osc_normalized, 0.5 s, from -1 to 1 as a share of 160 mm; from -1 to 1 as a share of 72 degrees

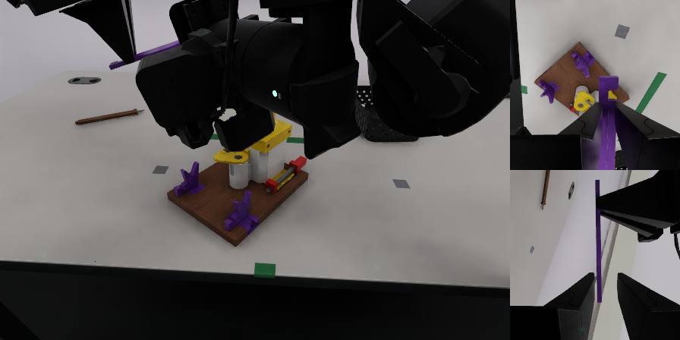R 206 74 230, 80 59 -9, -7 25 97, 21. L 239 163 214, 7 -26 -96, 97 24 1, 13. Camera -110 -2 301, 80 2 -60, 4 -100 2

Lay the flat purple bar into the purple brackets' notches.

[0.003, 0.008, -0.002, -0.011, -0.003, 0.001, 0.49, -0.004, -0.005, 0.006, -0.001, 0.001, 0.005, 1.00]
